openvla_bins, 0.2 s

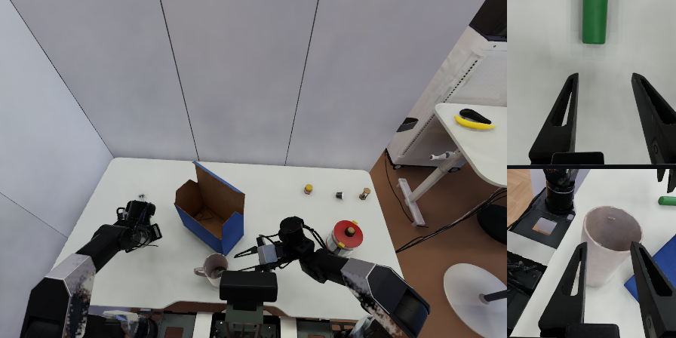R -38 268 674, -96 27 9, -21 -88 42, 36. L -355 232 800, -18 27 95, 89 -36 27, 46. Camera 853, 3 -62 -78

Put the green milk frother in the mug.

128 128 128 128 128 128 94 124 127 131 132 127 135 122
